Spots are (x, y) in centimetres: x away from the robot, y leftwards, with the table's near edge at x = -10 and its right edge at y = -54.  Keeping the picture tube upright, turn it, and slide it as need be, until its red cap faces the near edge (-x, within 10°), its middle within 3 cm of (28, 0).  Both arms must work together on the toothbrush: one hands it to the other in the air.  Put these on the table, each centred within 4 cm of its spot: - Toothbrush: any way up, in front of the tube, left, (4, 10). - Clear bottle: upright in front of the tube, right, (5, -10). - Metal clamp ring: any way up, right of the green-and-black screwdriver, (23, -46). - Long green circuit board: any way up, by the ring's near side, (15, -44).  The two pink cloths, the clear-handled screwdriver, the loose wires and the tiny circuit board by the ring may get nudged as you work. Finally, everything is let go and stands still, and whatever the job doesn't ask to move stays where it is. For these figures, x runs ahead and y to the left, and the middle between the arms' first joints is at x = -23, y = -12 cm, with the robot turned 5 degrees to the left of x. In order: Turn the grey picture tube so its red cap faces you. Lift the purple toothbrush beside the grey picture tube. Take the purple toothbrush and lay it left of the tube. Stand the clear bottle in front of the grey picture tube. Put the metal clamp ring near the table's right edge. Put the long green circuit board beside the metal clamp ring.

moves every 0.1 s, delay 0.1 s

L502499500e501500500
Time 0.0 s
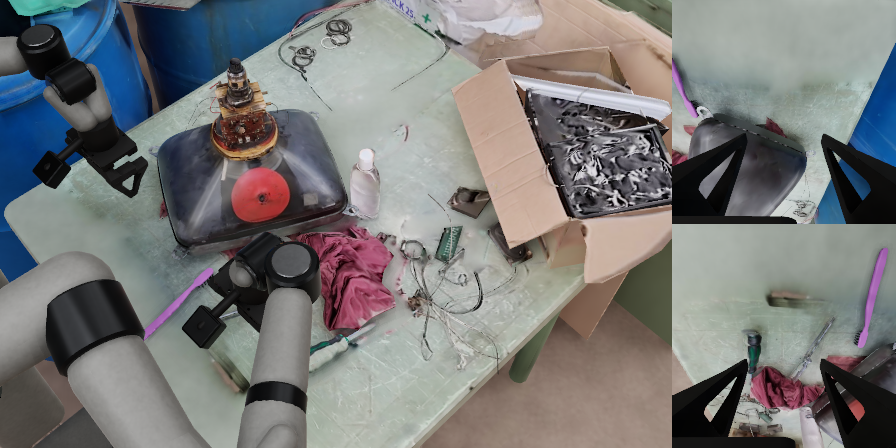C556 R474756377499600500430499572089e475693293 L412755443502600499430502572089e327699444

L508495500499498498500e504501502
L516492500497495497500e507501503
L526486501497492495500e513500505
L534482502496491495500e518499507
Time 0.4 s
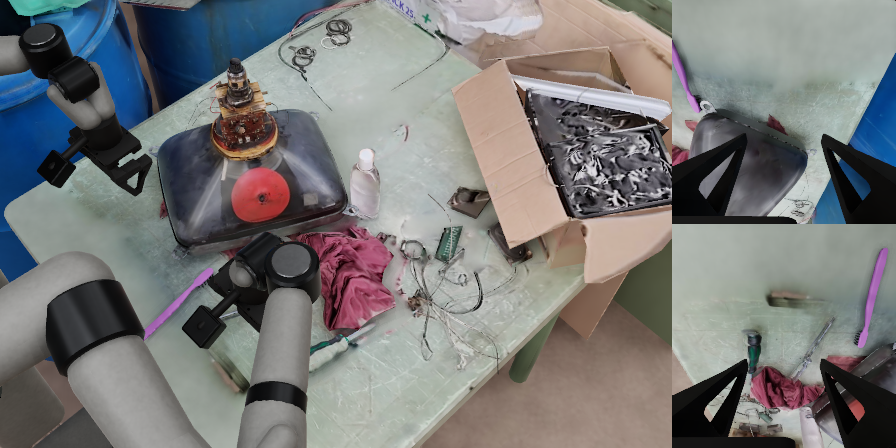C556 R474756377499600500430499572089e475693293 L415754443503600498427504568089e329699444

L540476501495490494500e523498509
L546472499495489494500e527495510
L549469495495489494500e531491511
L552467489495490495500e536487511
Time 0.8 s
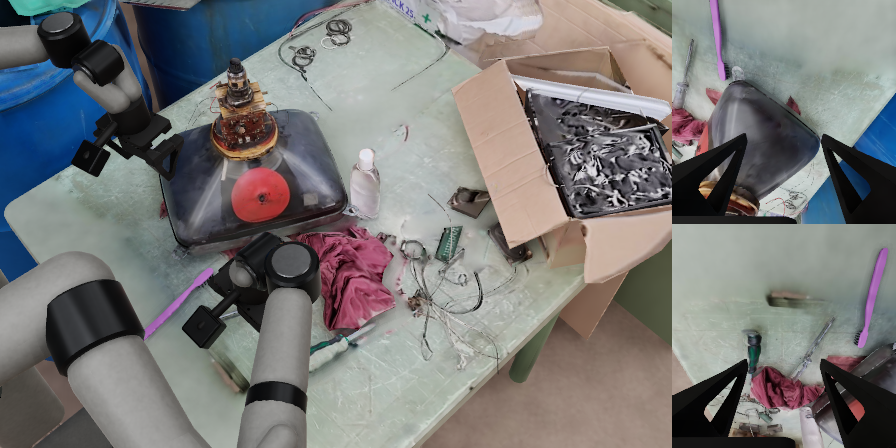C556 R474756377499600500430499572089e475693293 L429747443509599493417511555089e337697447

L554466485496491496500e540482511
L553466480497492498500e544477509
L550467477499492500500e546471507
L546469474502492502500e548464503
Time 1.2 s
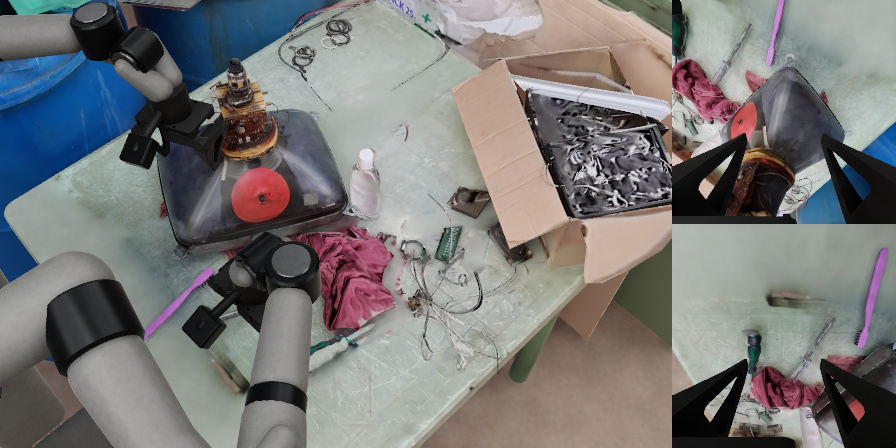C556 R474756377499600500430499572089e475693293 L446738438512599490411515543089e350692451

L541474473506493504500e548459498
L536478475510493505500e548454493
L529482480513492505500e545451487
L523485487517491505500e542449481
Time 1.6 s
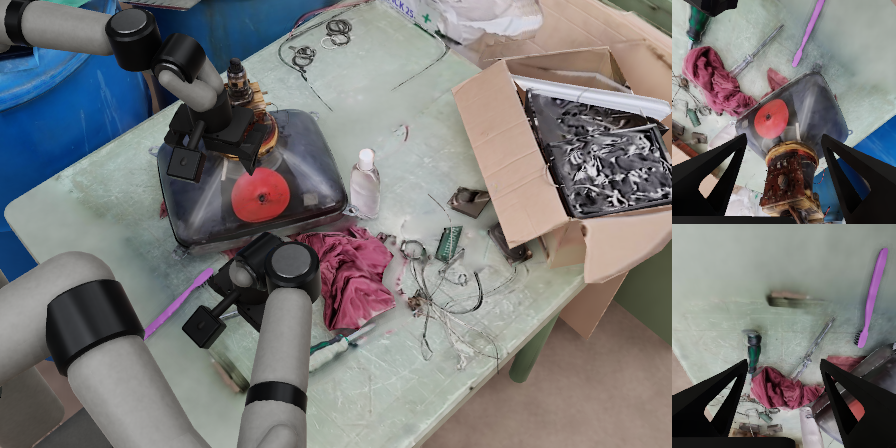C556 R474756377499600500430499572089e475693293 L461730428504600501405503529089e369674449

L517486496521490505500e538449475
L513486504523489504500e535450470
L509483512525489502500e530453466
L507479520527489500500e525456463
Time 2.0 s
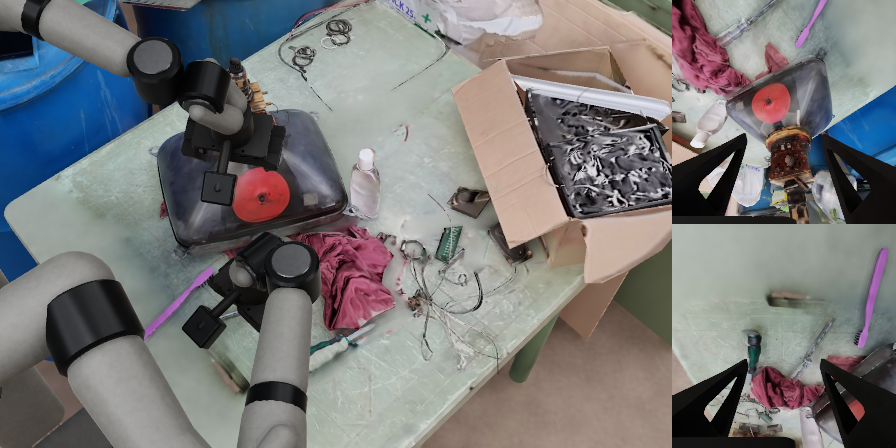C556 R474756377499600500430499572089e475693293 L465726429494596529401490512089e383656440

L505475524527490498500e521461462
L504471525526491497500e517466463
L503468525524492496500e513472465
L502468522521493496500e510477468
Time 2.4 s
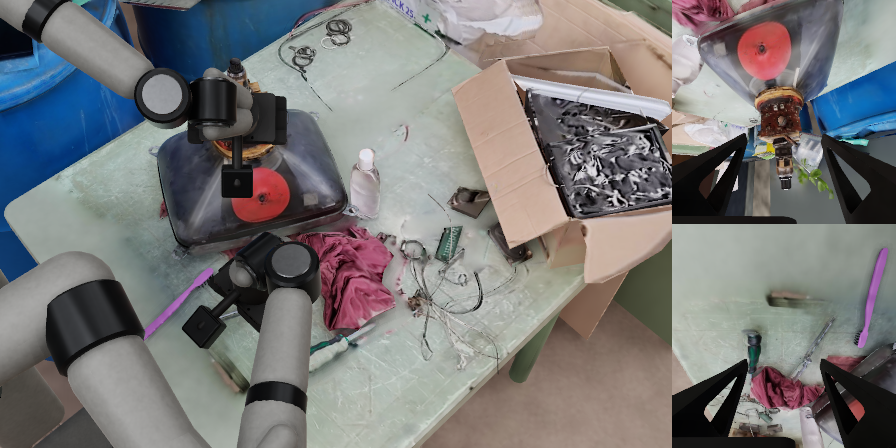C556 R474756377499600500430499572089e475693293 L466719439489582556401490494089e390643428

L502471517517495496500e508482473
L502477512513496496500e506488480
L502486507508498498500e504493487
L502495502504500500500e503497493
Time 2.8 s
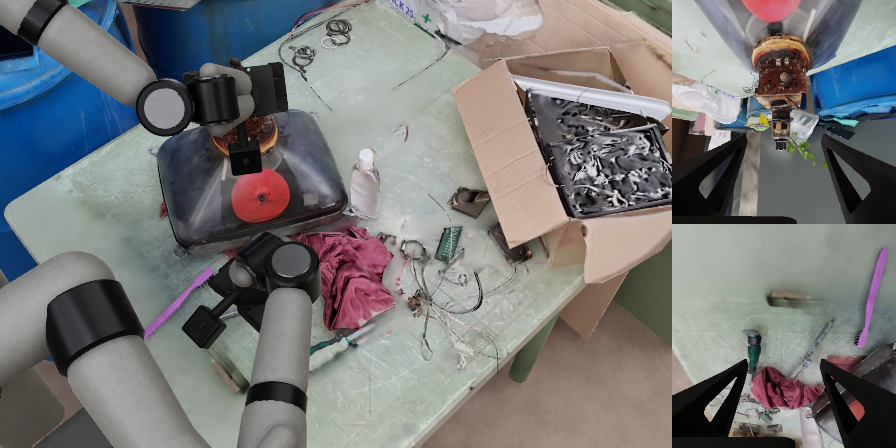C556 R474756377499600500430499572089e475693293 L465707447487566574401499483089e392635418

L502499499
L502500499
hold
hold
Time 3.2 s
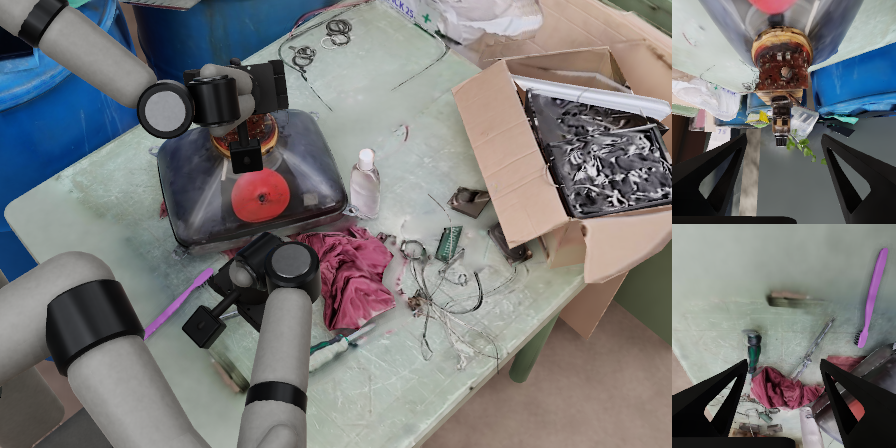C556 R474756377499600500430499572089e475693293 L465707448487564575401500483089e393635417

hold
hold
hold
hold
L499503504500500500474
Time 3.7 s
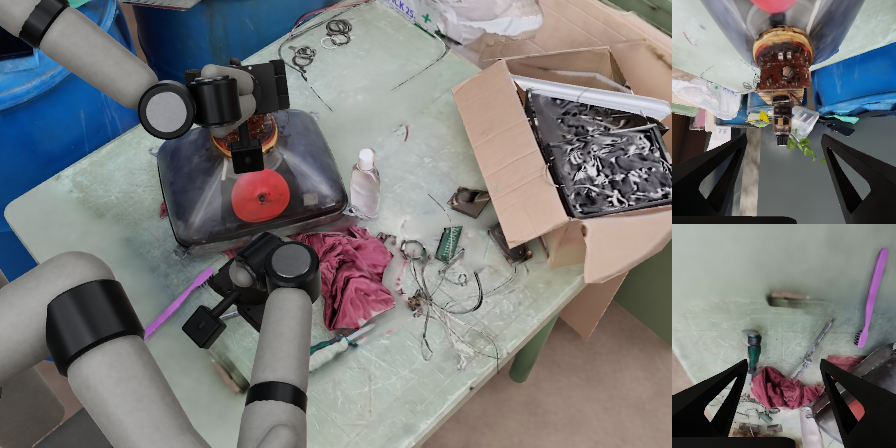C556 R474756377499600500430499572089e475693293 L466706448487564576401500483089e393635416

L499507508500500500474
L498509510499500500485
L498510511e502500496
L497511511e503499495
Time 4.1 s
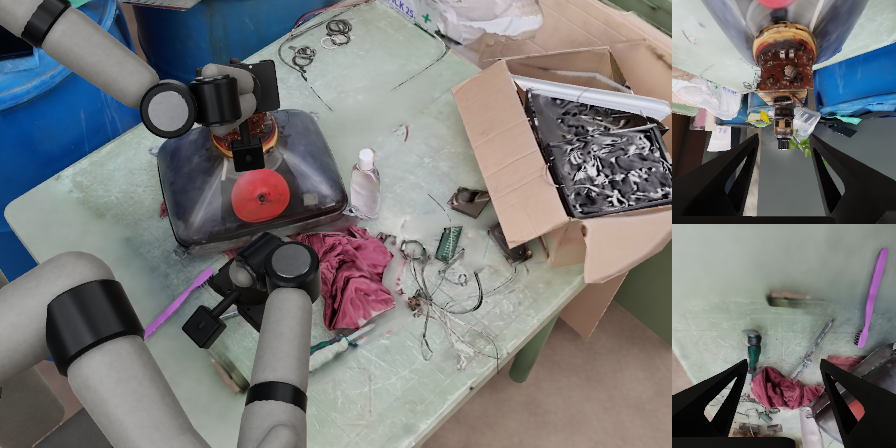C556 R474756377499600500430499572089e475693293 L466709450488564575401500483060e393635417

L498508511
L502507506
L500509508
L498511510
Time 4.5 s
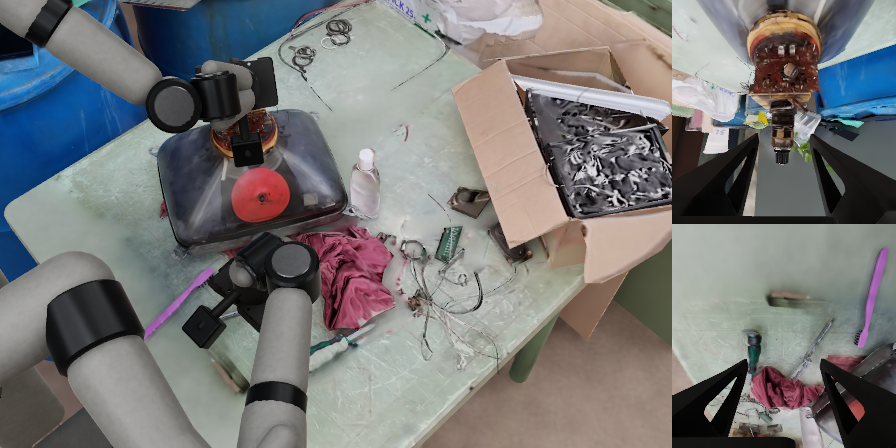C556 R474756377499600500430499572089e475693293 L465711454487564575402501482061e394636416

L498512511
L499507507e503502499
L499506506e502501498
L499506505
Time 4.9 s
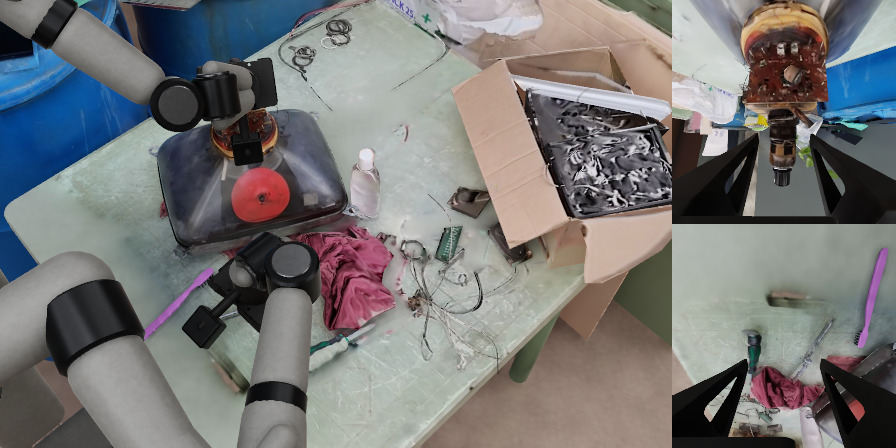C556 R474756377499600500430499572089e475693293 L464715458487564575402500483061e394637418

L501504504
L500504503
L499505503
L499506503
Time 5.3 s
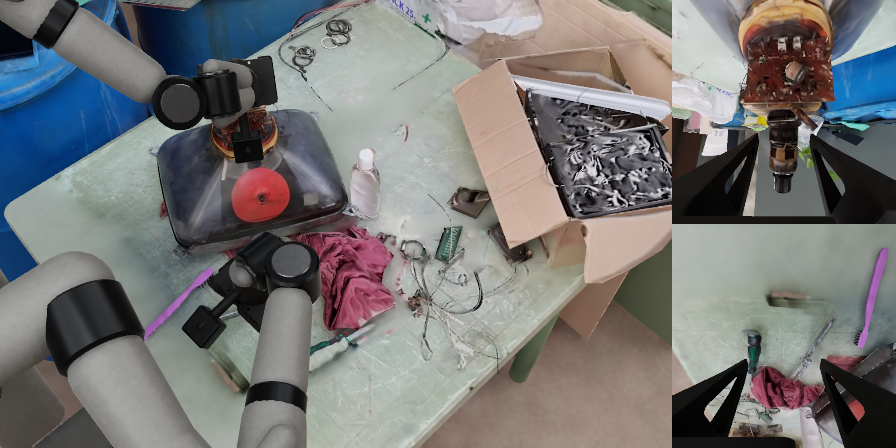C556 R474756377499600500430499572089e475693293 L464715460487564576402501483061e395637418

L499506504
L499506504
L499506504
L499505503500500500460
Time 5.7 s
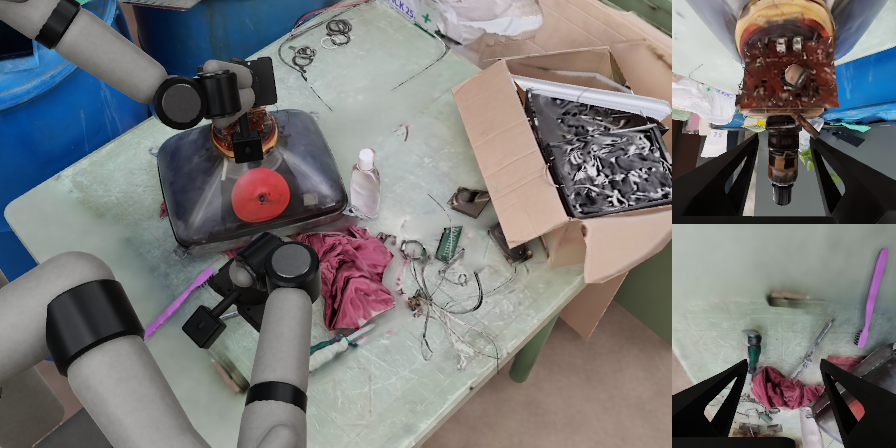C556 R474756377499600500430499572089e475693293 L464717461487564575402501482061e395638418

L500502502500500500460
L500501501500500500460
L500501500500500500467
L499501500500500500467
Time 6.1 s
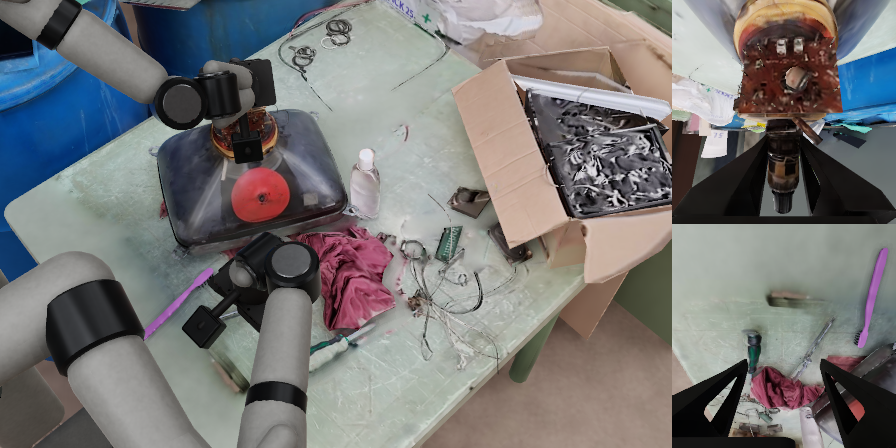C556 R474756377499600500430499572089e475693293 L464718461487565575401501483034e395639419

L499501500500500501467
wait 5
L500501500500501500490
L500501501500503500490
L499501502500504500490
L499501502500506500490
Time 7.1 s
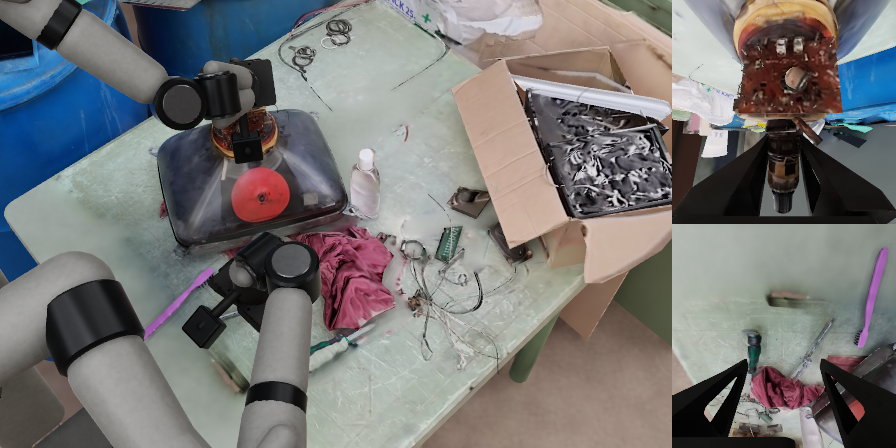C556 R474756377499600500430499572089e475693293 L464718461488564576401501484034e394639419

L498501503499507500490
L497501505499507500490
L496501506500506500490
L495501506500505500490
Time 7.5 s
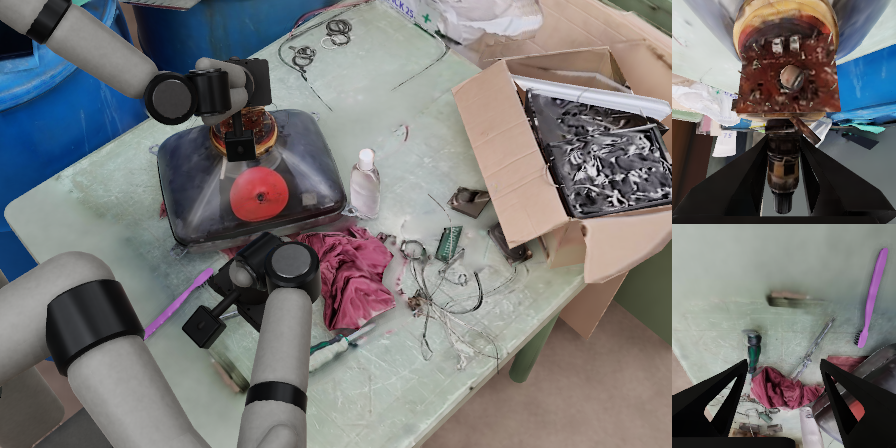C556 R474756377499600500430499572089e475693293 L464718462494565576400501491033e392637420

L495501507500504500490
L494501507500504501490
L494501508500504501490
L493501509500504501490
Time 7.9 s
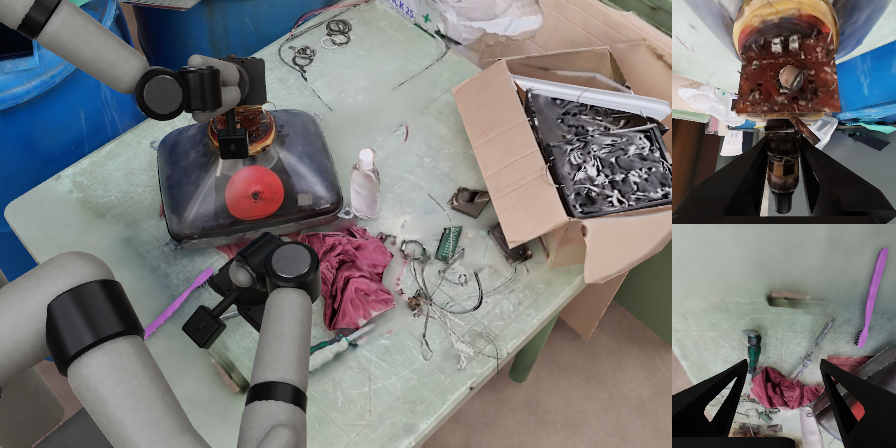C556 R474756377499600500430499572089e475693293 L463718463499565576400501497033e389637421

L493501509500504500490
L493501508501505500490
L493501509501505500490
L493501509500505501490
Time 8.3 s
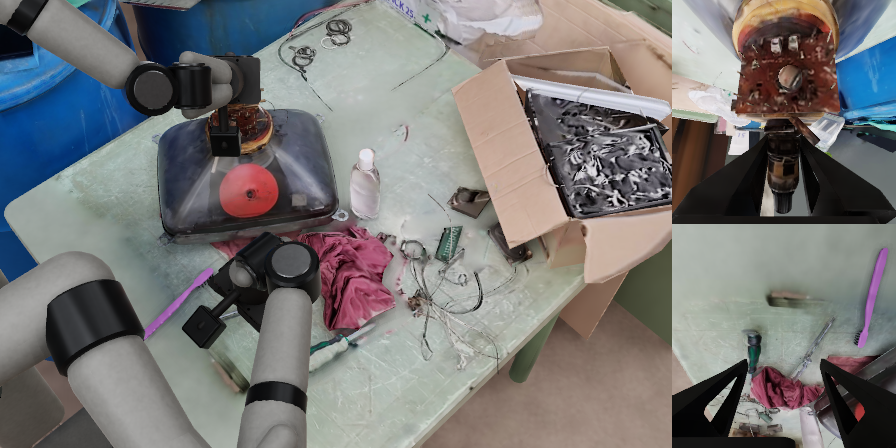C556 R474756377499600500430499572089e475693293 L463718465504564576400501504033e386636422

L494502508500505501490
L494501507500505501490
L494501507500505500490
L494501507500505500490
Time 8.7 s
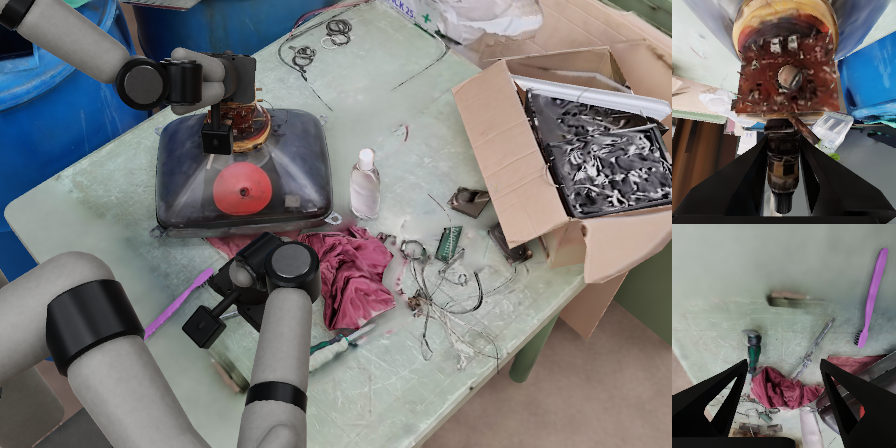C556 R474756377499600500430499572089e475693293 L462718466510564576401501512033e384635422

L495501506500505500490
L496501505500506501490
L497501504500506501490
L497501503500506500490
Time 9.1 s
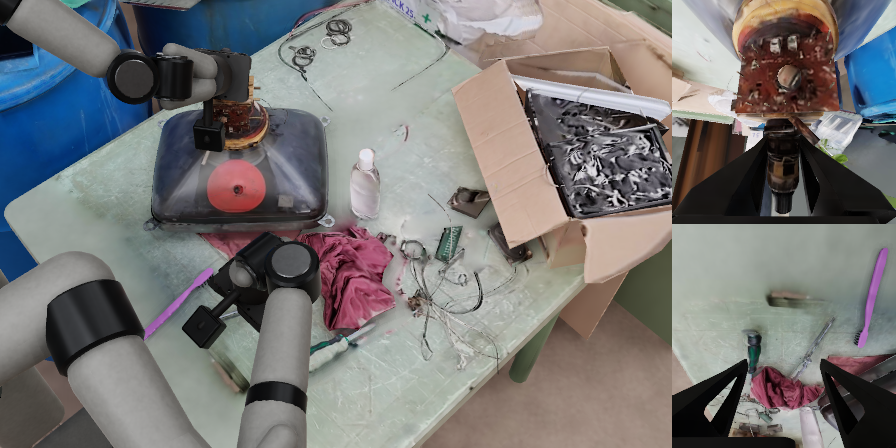C556 R474756377499600500430499572089e475693293 L462718467515564575402501519033e381634423

L497501503500506500490
L498500503500506500490
L499500502500506500490
L500500501500506500490
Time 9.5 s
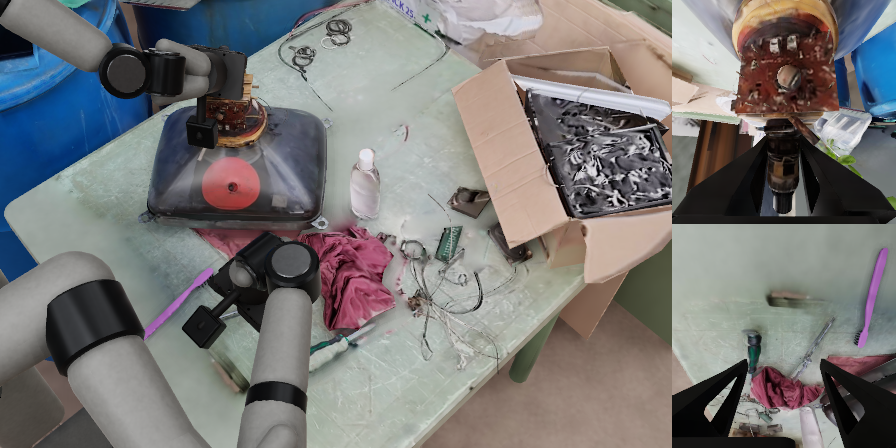C556 R474756377499600500430499572089e475693293 L461718468520564574403501526033e379633424

L500500500500507500490
L501499499500507500490
L501499499500507500490
L502499497499507500490
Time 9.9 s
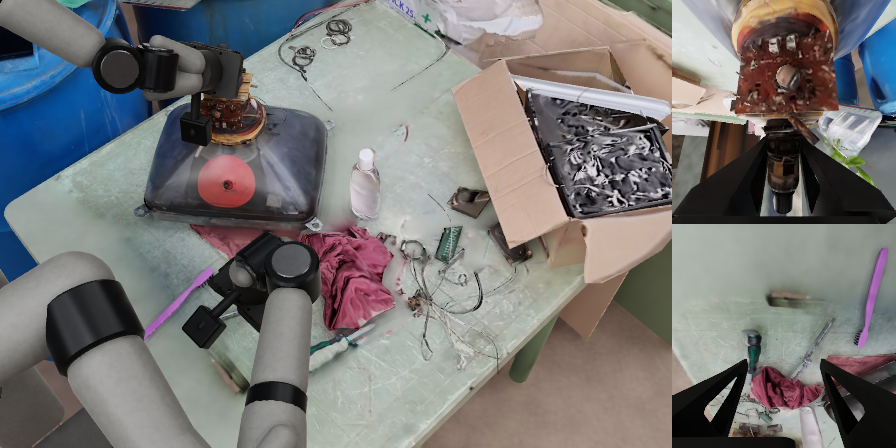C556 R474756377499600500430499572089e475693293 L461718469525564573405500532033e376633424

L502500497499508500490
L503500496500508500490e491501504
L503500496500508500490e491501505
L502501496499507500490
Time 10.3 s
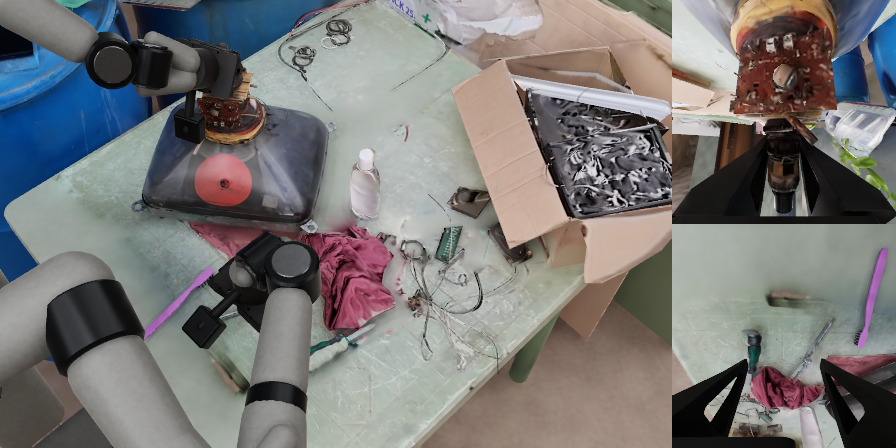C556 R474756377499600500430499572089e475693293 L461718470531563571408500540033e374633425

L503500495499507500490
L504500494499508499490
L505499494499508499490
L505499493499509499490
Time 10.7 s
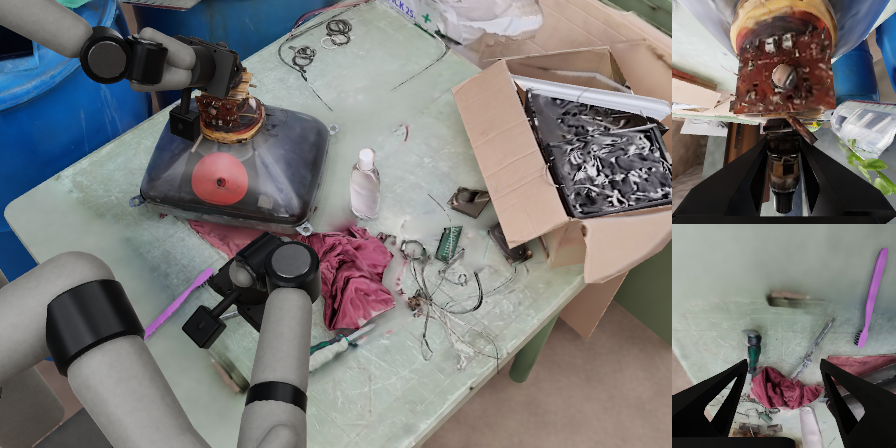C556 R474756377499600500430499572089e475693293 L461718470535564568411500546033e372633426

L505499493499508499490
L505499493499508500490
L505499493499508500490
L505499494500506500490e495501503
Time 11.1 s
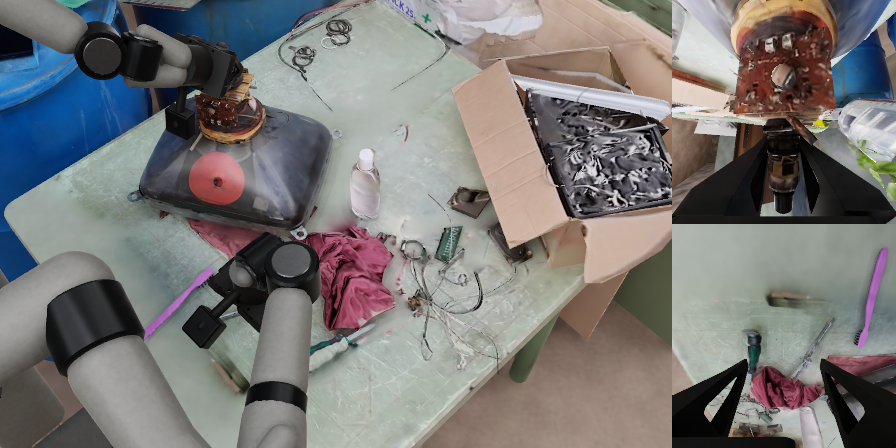C556 R474756377499600500430499572089e475693293 L462718470540564566414500552033e371633426

L504499494500504499490e496502503
L502500494
L502499495
L503500494
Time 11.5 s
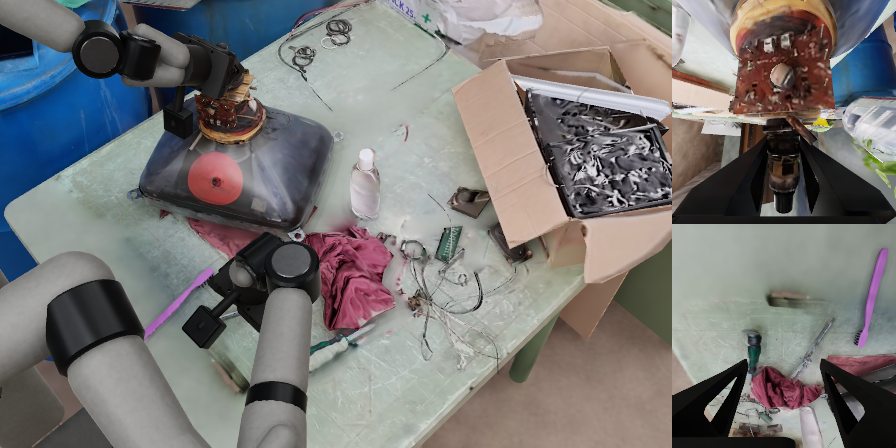C556 R474756377499600500430499572089e475693293 L462718470542564565417500555033e369633427

L503499496
L502499496
L502499496
L502499497
L502500497
L502500497
L502500497
L502500498
L502500497
L502500498
L502500498
L501500498
L502499498
L501500498
L501500498
L501500498
L501500498
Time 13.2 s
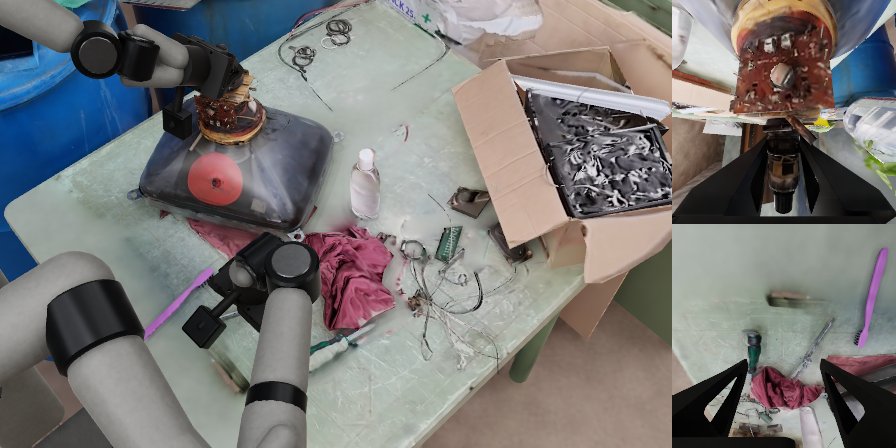C556 R474756377499600500430499572089e475693293 L462718469543564564417500556033e369633427

L501501498
L502501498499502500490
L502500498499503500490
L502500498500504500490
L502500499500504501490
L502500499500506501490
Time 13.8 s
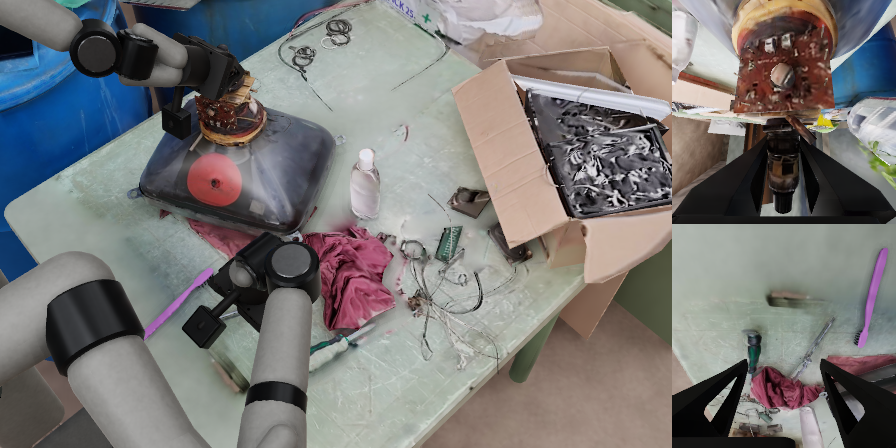C556 R474756377499600500430499572089e475693293 L462718469545564562419501558033e369633427

L502501499500506501490
L501501499500506501490
L501501500500506501490e494503505
L500501500501506501490e494504505
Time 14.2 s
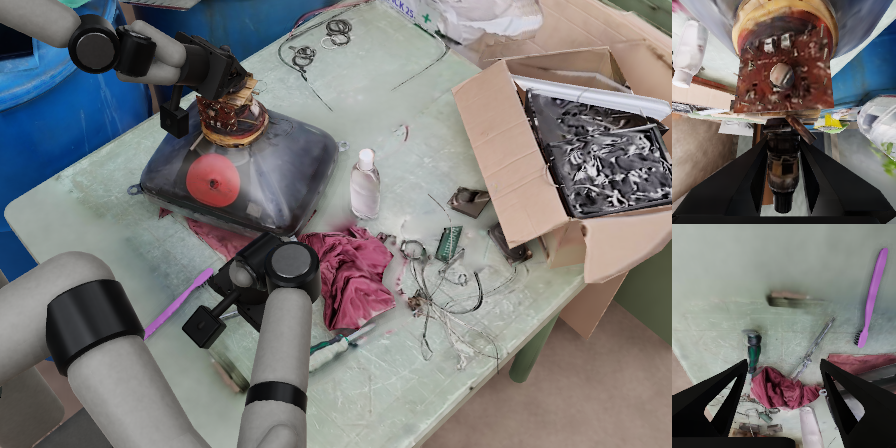C556 R474756377499600500430499572089e475693293 L464718467551564558424501565033e368633427

L500500502501505500490
L499501501500505501490
L500501501500505501490
L500501502501505501490
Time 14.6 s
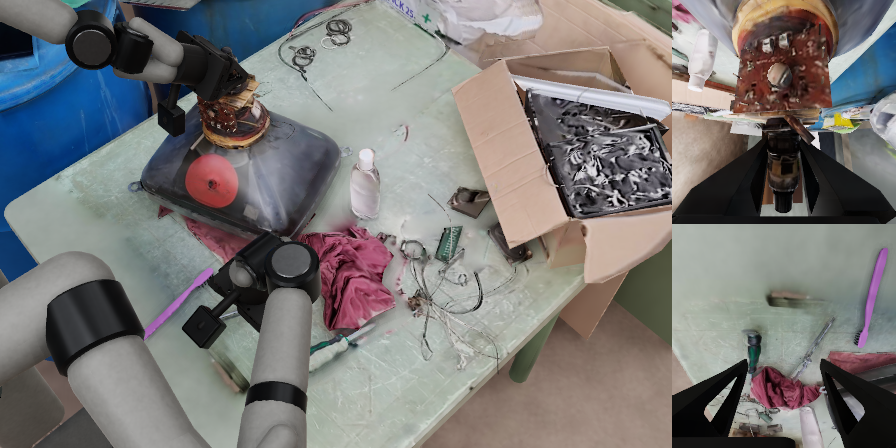C556 R474756377499600500430499572089e475693293 L464718467555564554429502571033e366634428

L500501502501505501490
L499501503501505501490
L499501503501505501490
L499501503501505501490
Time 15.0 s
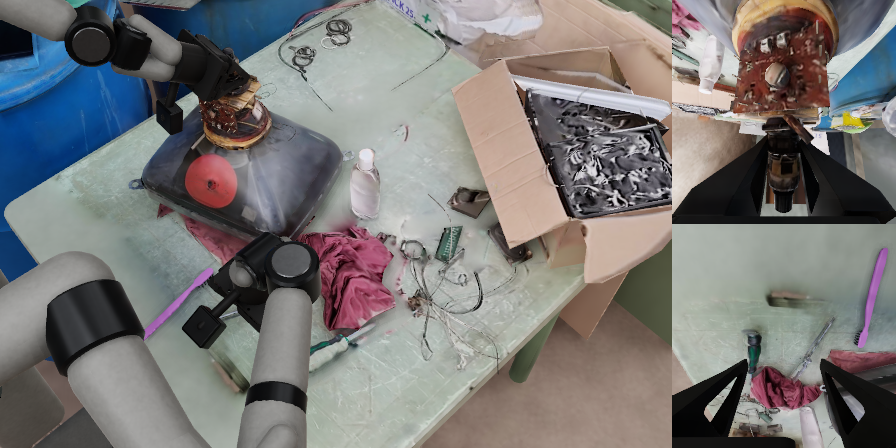C556 R474756377499600500430499572089e475693293 L465718466559564550435502576033e366634428

L499501504501505501490
L499500504501505501490e495504505
L499500504501505501490e495504505
L499500504500504500490
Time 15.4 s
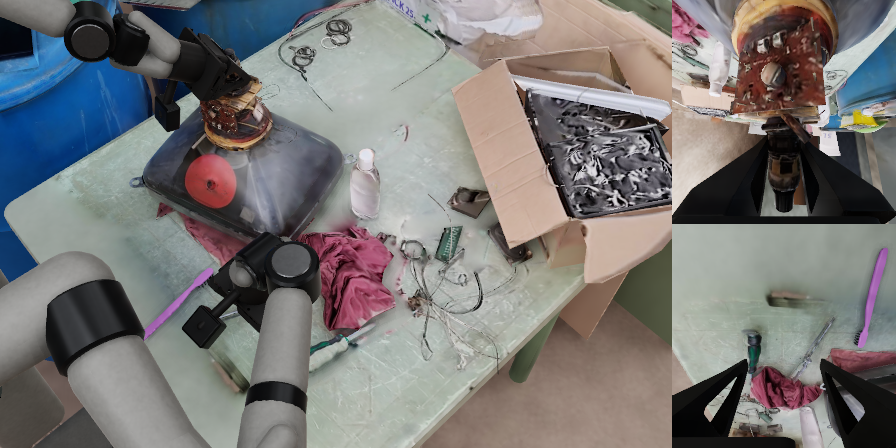C556 R474756377499600500430499572089e475693293 L466717465563564544442501582032e365635429

L499501504500505500490
L499500504501505501490
L499500504501505501490
L498501504501504501490
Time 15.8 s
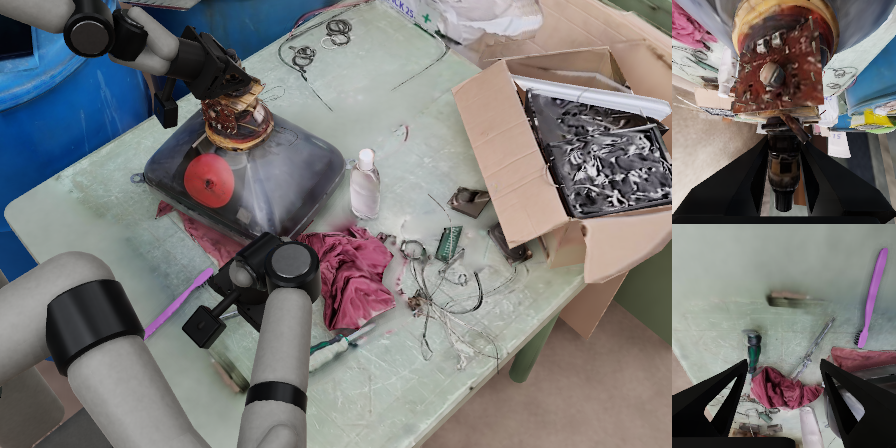C556 R474756377499600500430499572089e475693293 L467717464567564538449502586033e364635430

L498501505501505501490
L498501505501505501490
L498501505501504501490
L497502506501504501490
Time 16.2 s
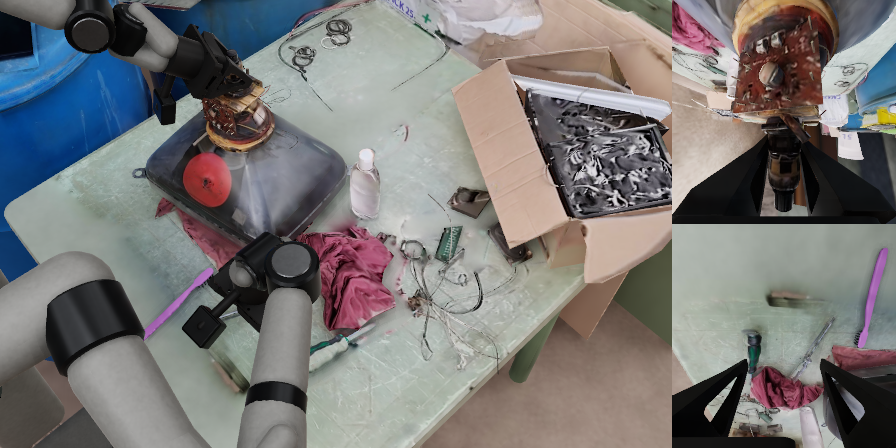C556 R474756377499600500430499572089e475693293 L468717464569564533455502589033e364636430

L497502506501505501490
L497501506502504501490
L496501506502504501490
L496502508502504501490
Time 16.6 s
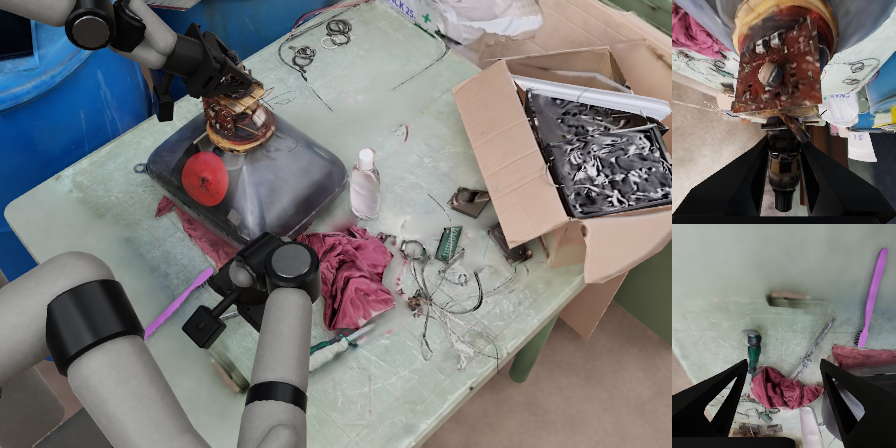C556 R474756377499600500430499572089e475693293 L468717463572564527463502593033e364636430

L496502508502504501490
L496501509502503501490
L497501510
L496501511e497503504
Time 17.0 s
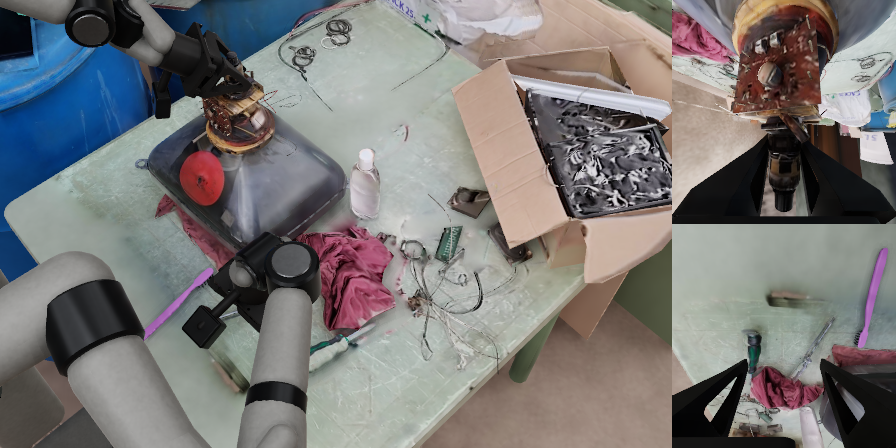C556 R474756377499600500430499572089e475693293 L468717462574564521471502596033e364637431

L497500511e497503503
L496501512502497500490
L496500511502497500490
L496501511502497501490
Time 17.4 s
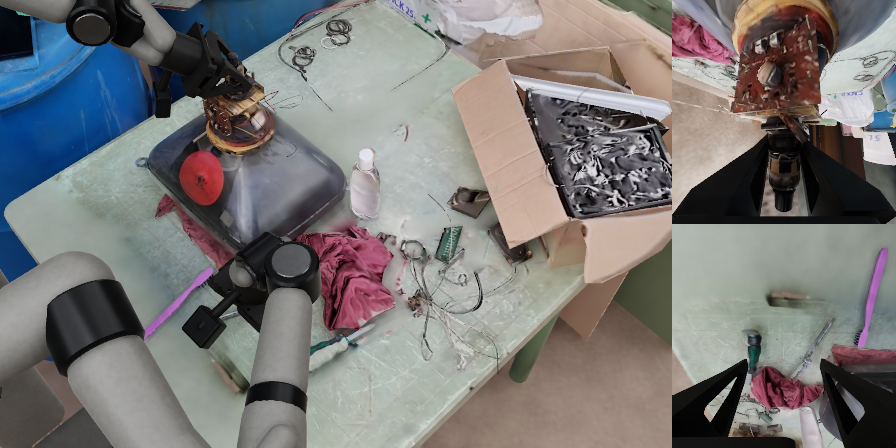C556 R474756377499600500430499572089e475693293 L468717461574564520472502596033e364637431

L498500508
L498500506
L498500507
L499500506
L498500506
L498500506
L498500506
L498500505
L498500505
L498500505
L498500505
L499501503500499500524
L500501500500500500524
L496498499500500500539
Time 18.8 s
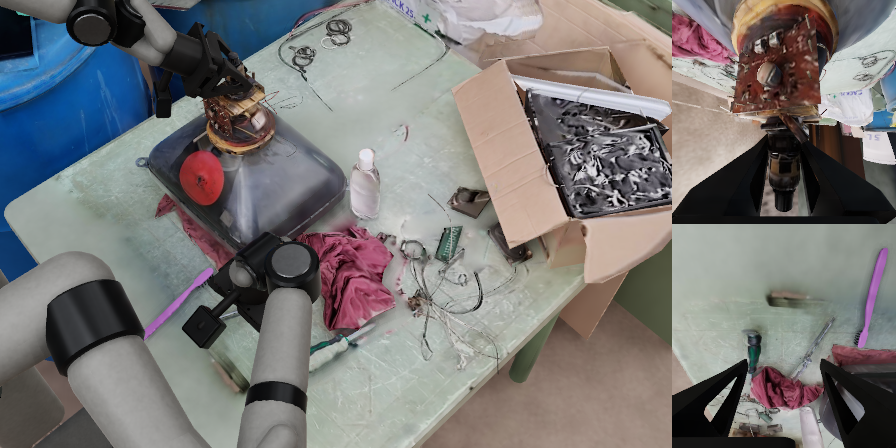C556 R474756377499600500430499572089e475693293 L468717462574564522471501596042e364637431

L493493495499501500521
L491491494499501500510
L491489492
L491490492
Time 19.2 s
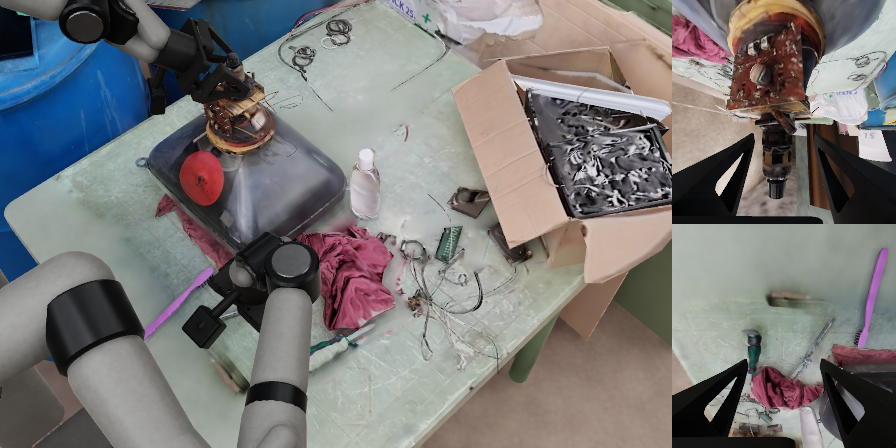C556 R474756377499600500430499572089e475693293 L466716463574564523470500595071e362636430

L490491493
L490491492
L490491491
L490491491
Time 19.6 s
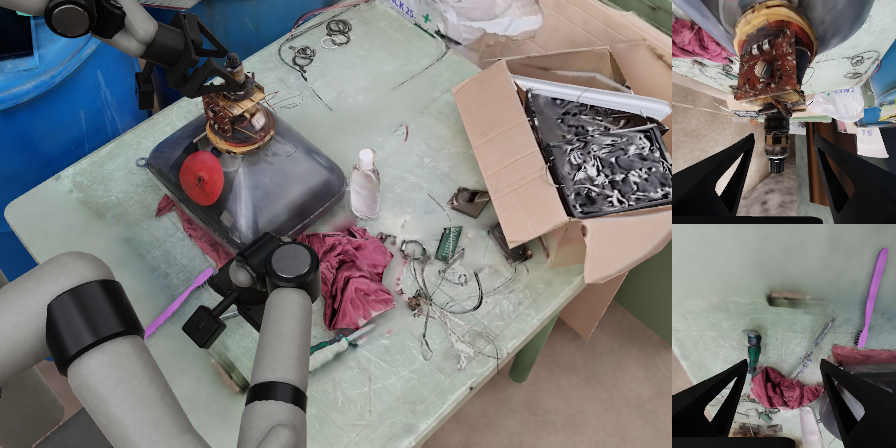C556 R474756377499600500430499572089e475693293 L462712462573564524470499595071e358634428

L491490491
L491491491
L491491492e486499497
L494495493e489500500
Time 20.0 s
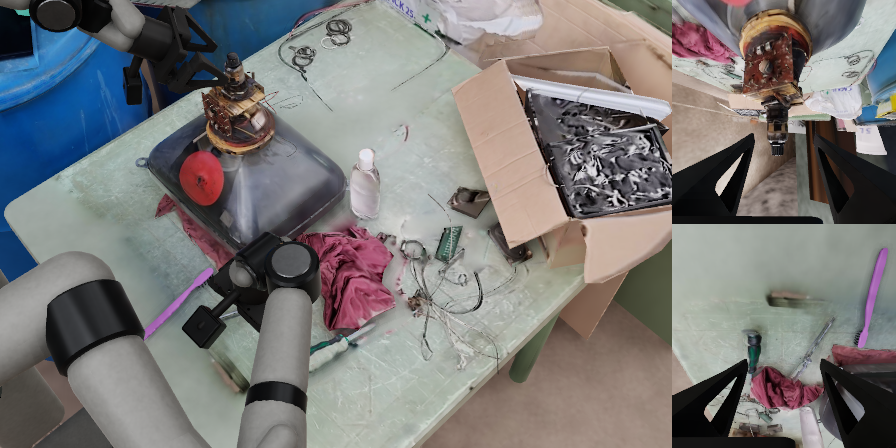C556 R474756377499600500430499572089e475693293 L458709461573564524470499595071e354632426

L499497495
L501500493
L501501493
L501500493
L501500494
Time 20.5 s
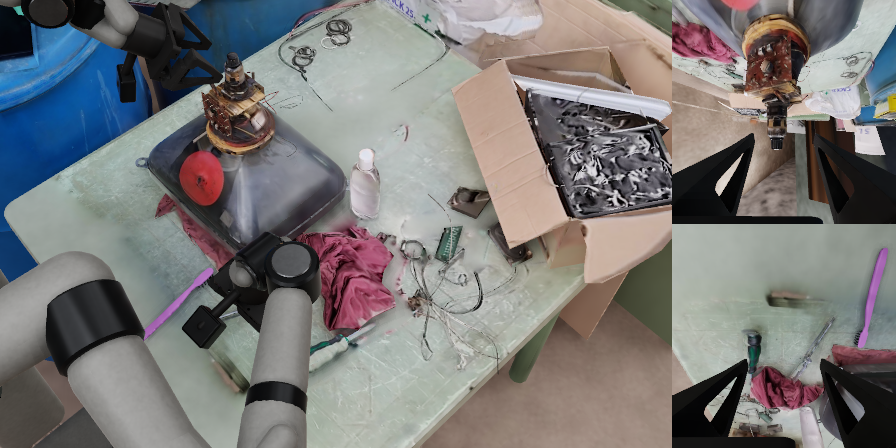C556 R474756377499600500430499572089e475693293 L457707461573564523470500595071e351632426

L501500495
L501499496
L500500497
hold
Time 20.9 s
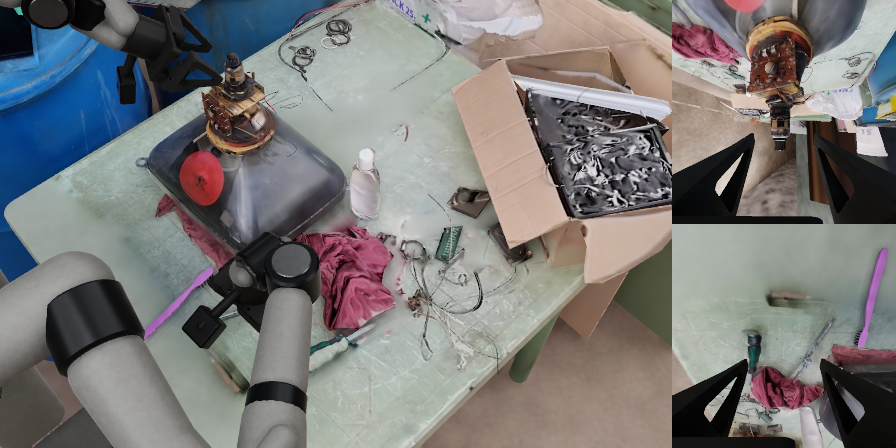C556 R474756377499600500430499572089e475693293 L457708460573564522471500596071e351632426

hold
hold
R499501502e500501501
R494505506500502501500e500505504
R488510513500504501500e501509508
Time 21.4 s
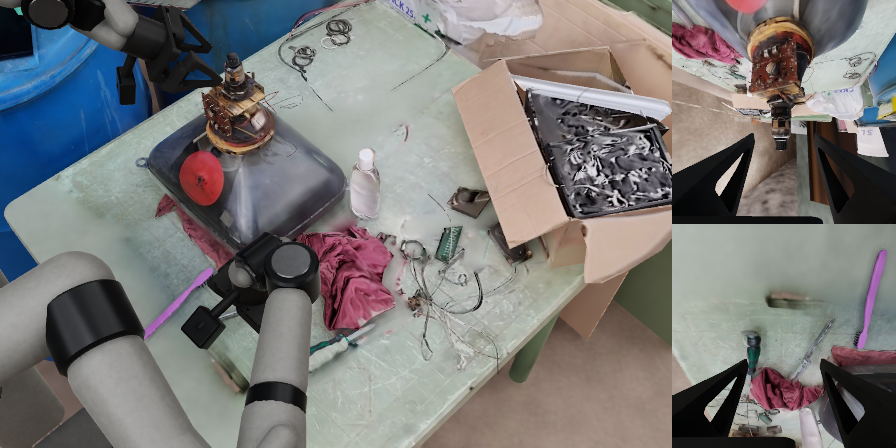C556 R473757377499600500430499572089e475693293 L457708459574564522471500596071e351632426

R483512520501505501500e502512513
R477513525501504501500e502514518
R471513528501503500500e502515522
R465512529e502514526
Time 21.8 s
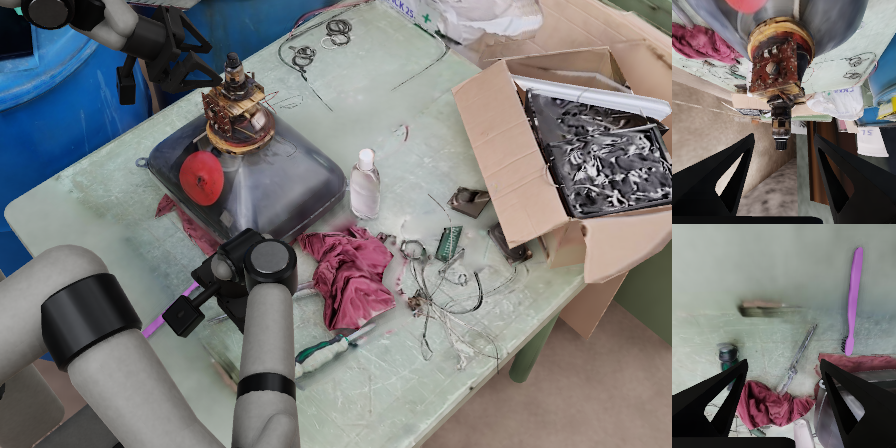C556 R464763384495600499435497576089e475698299 L457708459574564522471500596071e351632426

R461510528e502512528
R462508524501499497500e502509529
R464506520500497496500e502507528
R469504516501497496500e501504525
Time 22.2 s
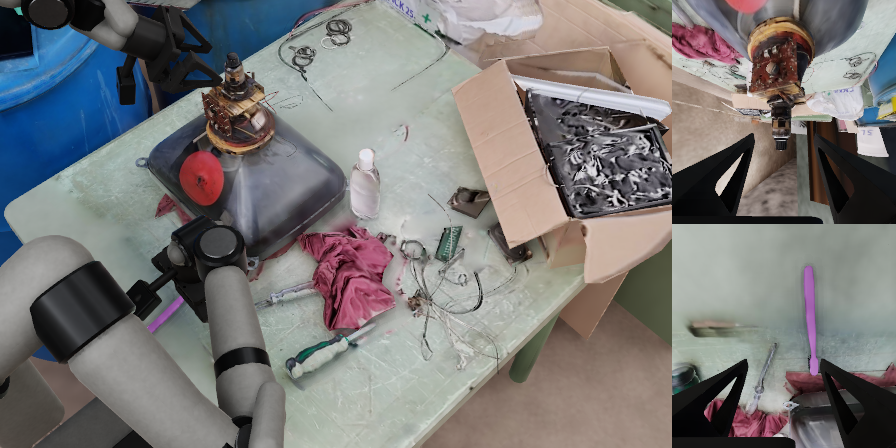C556 R449768393495600499435497576089e476703308 L457708459574564522471501596071e351632426

R477503512501498496500e501502519
R488501507501498497500e501500512
R498500504e500500505
R502500502
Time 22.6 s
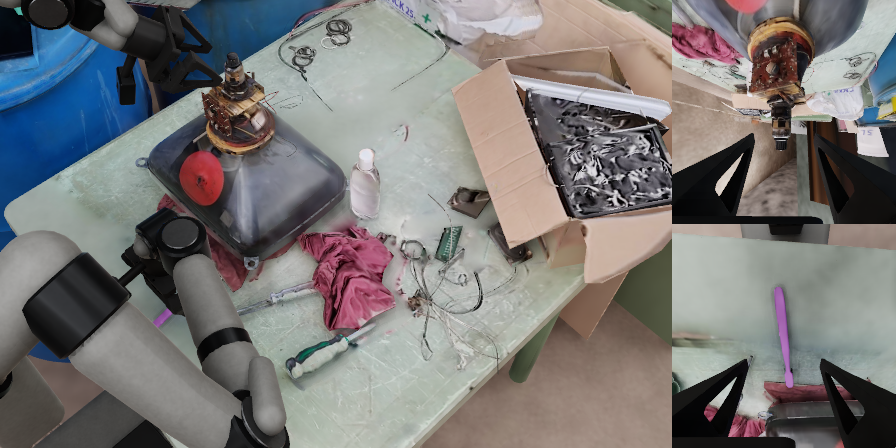C556 R437769397498600500432499573089e476704315 L457708459574564522471501596071e351632426

R503501501
R502501501
R502501501
R502501501
hold
